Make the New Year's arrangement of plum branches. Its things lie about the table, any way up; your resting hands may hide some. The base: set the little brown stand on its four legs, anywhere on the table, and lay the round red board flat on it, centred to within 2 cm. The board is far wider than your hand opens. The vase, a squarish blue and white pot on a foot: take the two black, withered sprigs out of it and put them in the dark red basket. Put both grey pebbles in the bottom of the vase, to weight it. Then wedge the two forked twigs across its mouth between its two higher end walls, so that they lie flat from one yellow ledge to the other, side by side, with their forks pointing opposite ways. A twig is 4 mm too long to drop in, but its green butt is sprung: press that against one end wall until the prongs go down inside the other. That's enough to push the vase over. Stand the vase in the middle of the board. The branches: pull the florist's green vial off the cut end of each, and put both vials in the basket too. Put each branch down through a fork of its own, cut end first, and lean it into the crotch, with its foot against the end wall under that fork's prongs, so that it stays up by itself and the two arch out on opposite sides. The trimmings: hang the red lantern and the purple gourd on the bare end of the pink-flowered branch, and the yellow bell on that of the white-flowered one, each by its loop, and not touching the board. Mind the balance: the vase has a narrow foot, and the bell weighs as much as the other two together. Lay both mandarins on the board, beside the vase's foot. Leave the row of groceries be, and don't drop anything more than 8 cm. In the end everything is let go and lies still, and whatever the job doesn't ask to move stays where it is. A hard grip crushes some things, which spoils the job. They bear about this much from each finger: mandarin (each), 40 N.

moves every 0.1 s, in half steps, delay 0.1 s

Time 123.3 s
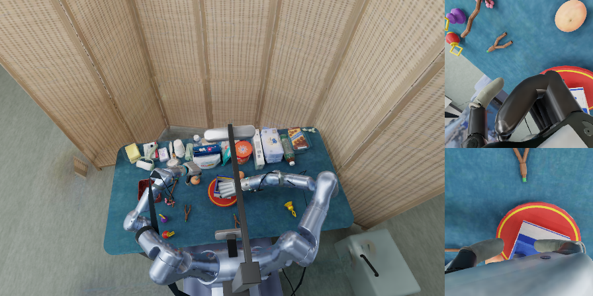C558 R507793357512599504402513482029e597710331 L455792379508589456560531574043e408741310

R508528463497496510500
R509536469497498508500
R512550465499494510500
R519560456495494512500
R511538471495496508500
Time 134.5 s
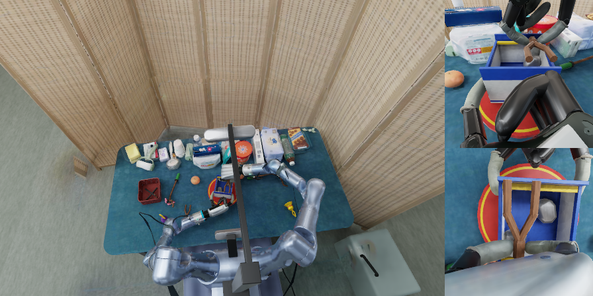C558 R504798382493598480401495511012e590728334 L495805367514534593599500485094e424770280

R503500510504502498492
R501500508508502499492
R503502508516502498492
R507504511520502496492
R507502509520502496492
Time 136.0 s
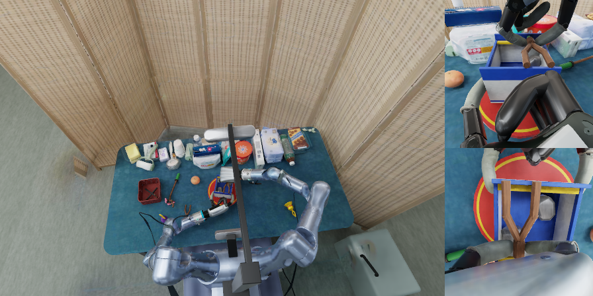C558 R503798382495600497401495510012e594728332 L495805367514534593599500485094e424770280

R507504507
R508504505
R508502505
R506496501498502500492
R506490497494502499492
R501482490488502503492
R495480487485502505492
R495492493490500503492
R494506499
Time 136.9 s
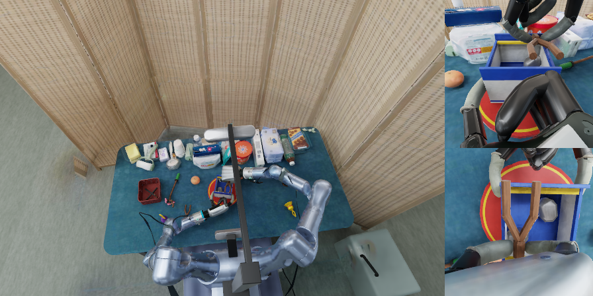C558 R505797381494599489401496512012e594727332 L495805367514534593599500485094e424770280

R494506503
R493502507
R495498514
R497498514
R495496508
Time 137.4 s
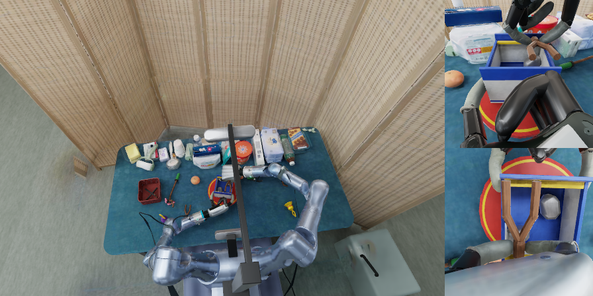C558 R505799383494599488401496512012e593728333 L495805367514534593599500485094e424770280

R495496506
R495496508
R495496508504500502492
R495496506506502503492
R497498506512502501492
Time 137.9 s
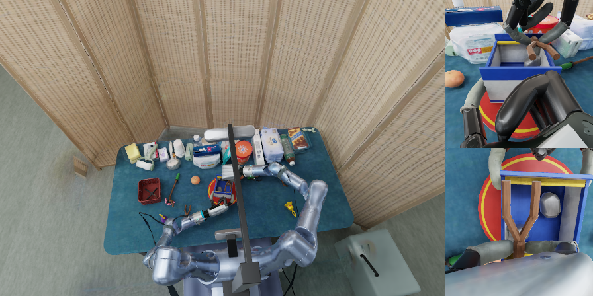C558 R505799383494599489401495511012e593729332 L495805367514534593599500485094e424770280

R497498506518502498492
R498498504518502498492
R500498504518502498492
R498496502512502499492
R498496500508502501492
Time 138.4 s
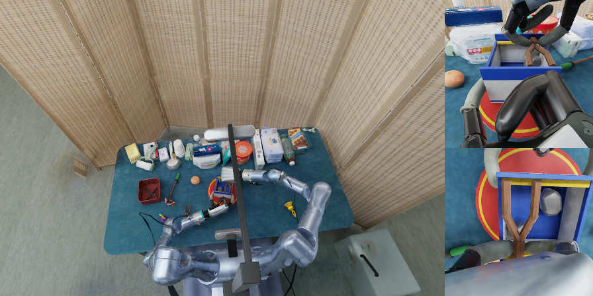C558 R504799383496600503401496511012e596729330 L495805367514534593599500485094e424770280

R498496500
R498496498
R498496498
R498496498
R496496500
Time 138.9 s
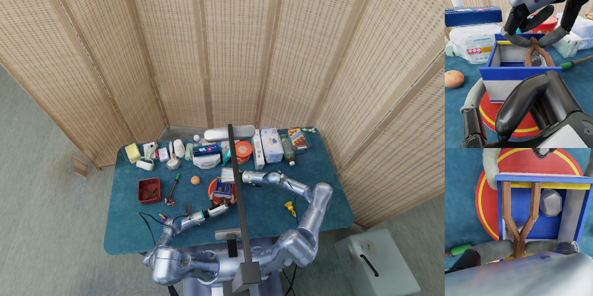C558 R504799382496600505401495511012e597729330 L495805367514534593599500485094e424770280

R498496500
R496496500
R496496500
R498496500
R498496500
R498496500
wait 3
R498498500500500500520
R498500500500500500520
R500502500500498500511
R500504496
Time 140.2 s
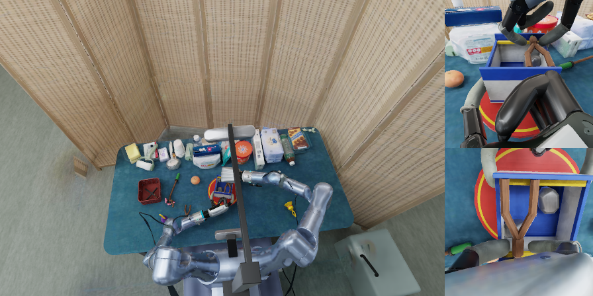C558 R504798383495600506401495511021e597729330 L495805367514534593599500485094e424770280

R500504496
R500504496
R500494498
R500486498
R500476498
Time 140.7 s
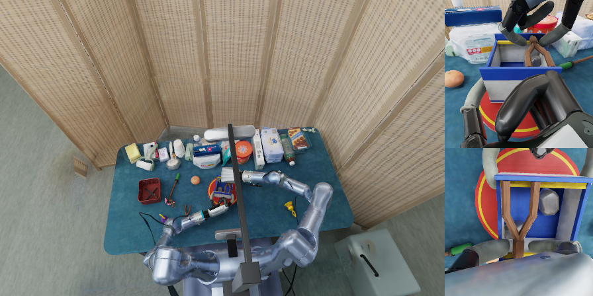C558 R504797382495600505401495511021e597728330 L495805367514534593599500485094e424770280

R501472494
R499480488500500496500
R498492484
R498498482501498494483
R500498482501500494483
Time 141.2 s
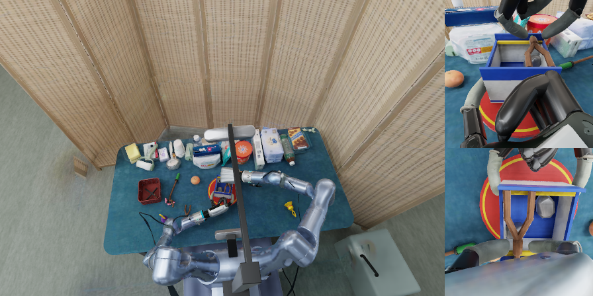C558 R504794378498600504401497511016e598721331 L495805367514534593599500485094e424770280

R499504488502500496495
R501510492
R500508496
R500510498
R500512500
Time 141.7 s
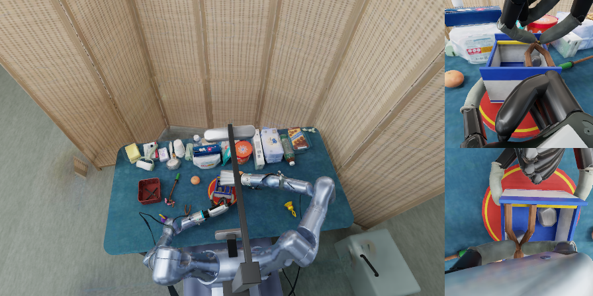C558 R503795376499600504401499511006e597719332 L495805367514534593599500485094e424770280

R500510500
R500510502
R502512502
R502510502
R502508500
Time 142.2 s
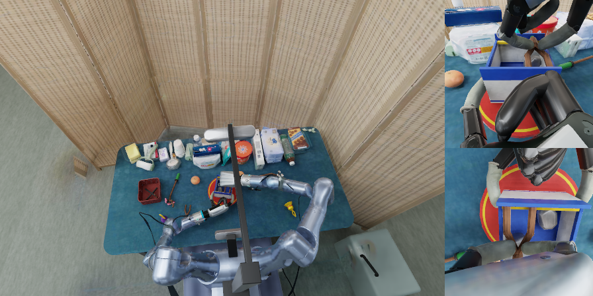C558 R503797376499600505401498511006e597721332 L495805367514534593599500485094e424770280

R502504500
R502504498
R502504498
R502504500
R502504500
R502504498
R502504498
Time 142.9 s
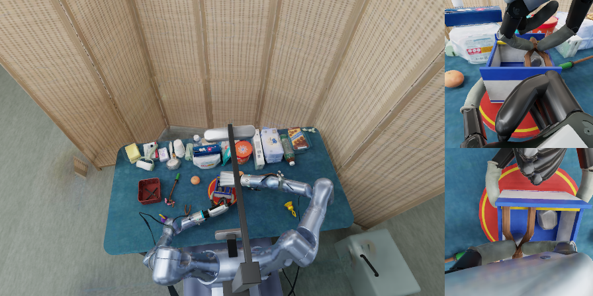C558 R503798376499600505401498511006e597722332 L495805367514534593599500485094e424770280

hold
R502504498 L500500500500500500515
R502504498 L500500500500500500515
R502504498 L500498500500500500512
L498496500502498500505
L498496500
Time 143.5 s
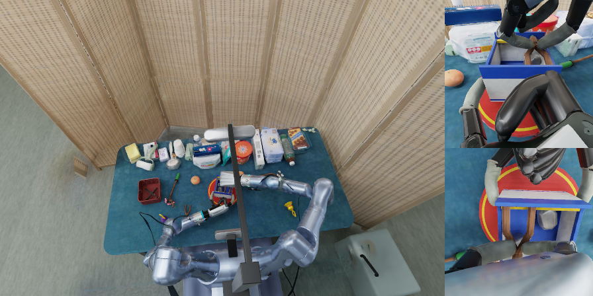C558 R503798376499600505401498511006e597722331 L495805367514534593599500485098e424770280

hold
hold
hold
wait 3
L499496492
L498494482
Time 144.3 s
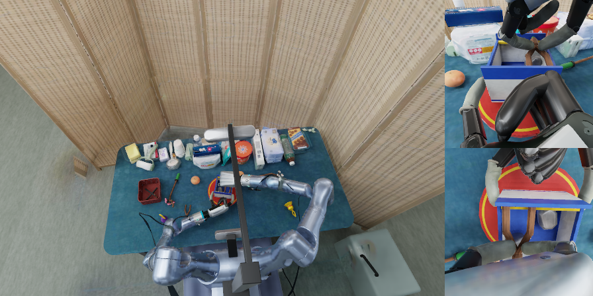C558 R503798376499600505401498511006e597722331 L495805366513534593599500486099e422770278

L493480465500504500500
L486466454e454476461
L478436460498508504500e431458465
L475416465495512506500
L459396484500508502500
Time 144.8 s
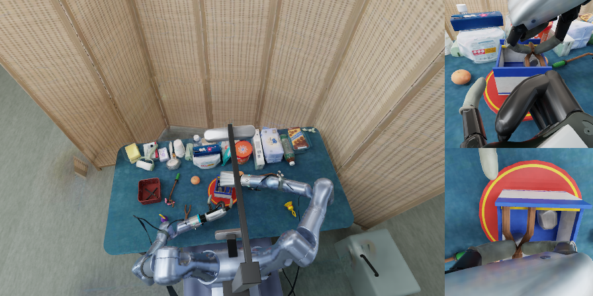C558 R503798376499600505401498511006e597721332 L491792357518537591598501481099e412764271

L450394493498506498500
R502490498 L435400506501500492500
R502478498 L428406513501496486500
R489458491498498500500 L421418522502492482500
R478444480 L419422528506490480500e499498486
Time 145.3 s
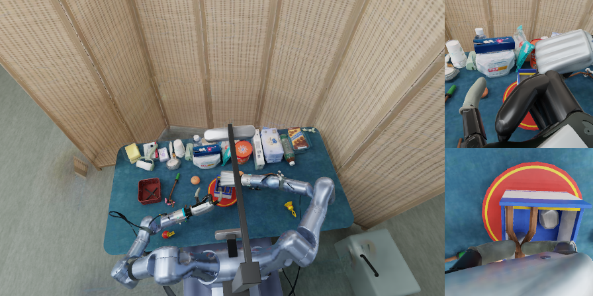C558 R503794375500600503401499511006e595717333 L476767359521535591598489481099e401753268

R452458459498496502500 L419440542507490489500e504504504
R434482441494496501500 L422446554511490495500
R418510432490496501500 L433464572505496511500
R412526437492496501500 L443484583500500524500
R408542438490496499520 L461494568500500524500e486472563
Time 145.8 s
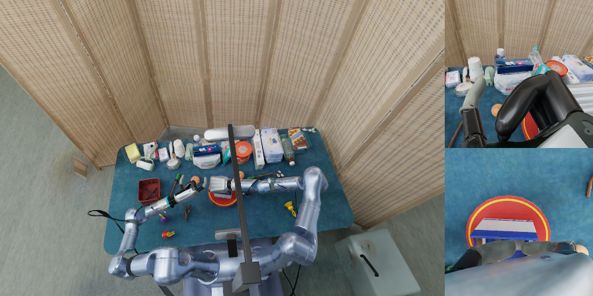C558 R486792361498600497400499509006e581707339 L458757374516532593599492485099e398749274

R407548440490498497520 L477500546498500518500e496484544
R406554450492498497511 L492498523501500508500
R406560452492496499500 L495498508
R406566458490498501500
R405568460488498501500e405562484
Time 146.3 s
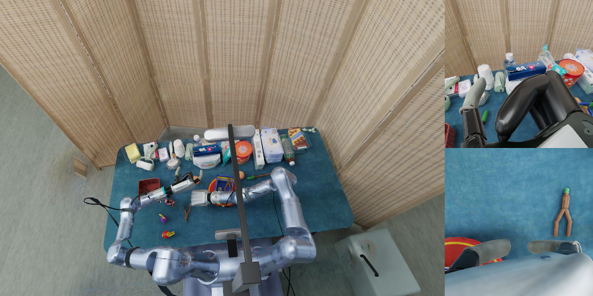C558 R462807349500599488400501507020e555716343 L456757379514534593599500485099e397746281

R411568465488498501500e416568475
R417568470492496501500
R438550478492498501500
R460530482494498501500
R479512492
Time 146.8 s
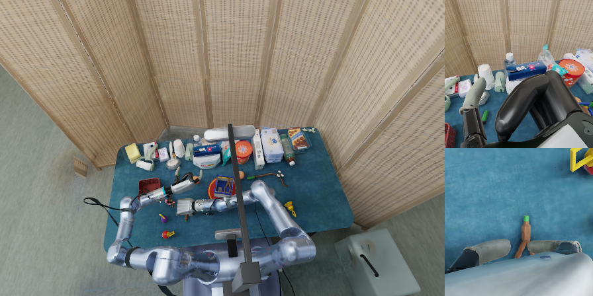C558 R445821343499598480400501506020e540731338 L455757379514534593599500485099e397746281

R492502495
hold
R498498502
R498498502
hold
hold
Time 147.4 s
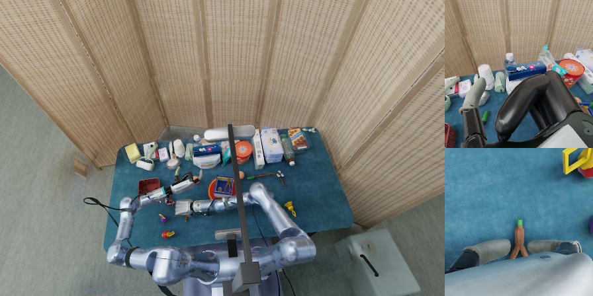C558 R444822342499598479400500506020e539735336 L455757380514534593599500485099e397746281

hold
R500504500
R500510500
R500522500
R498532500
R498536498500500502500
R500536498
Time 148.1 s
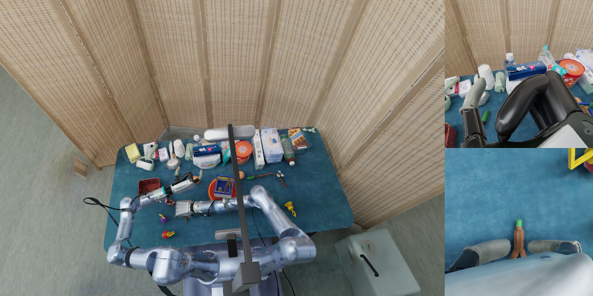C558 R444828343499598480400500505020e540741334 L455757380514534593599500485099e397746281

R500526498
R498516498500502500500
R498506498
hold
R500502502500500500490
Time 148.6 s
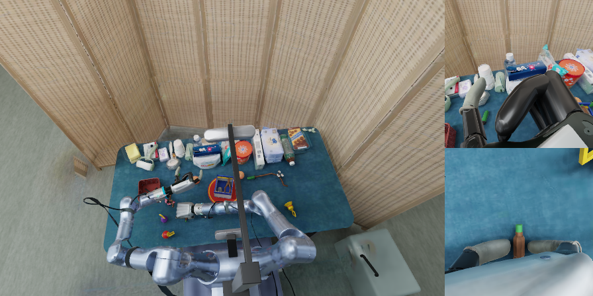C558 R444832342498598480400500506020e541747330 L455757380514534593599500485099e397746281

R500504502500500500490
R500504500500500500494
R500504498
R500502500500500500489
R500502500500500500489
